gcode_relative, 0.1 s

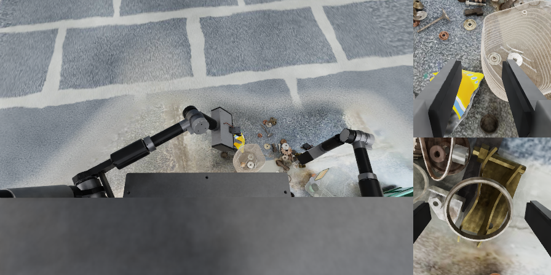R 400 -471 45, -2 9 -100, 46 -88 -9, 63. L 448 -138 202, 0 -65 -76, -100 0 0, 26. Base. Camera 146 0 984, 36 0 -93, 0 -100 0

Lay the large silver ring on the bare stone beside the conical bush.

T1 G91 G1 X0.4 Y0.1 Z-2.2 A0.0 B0.0 C0.0 S62.6
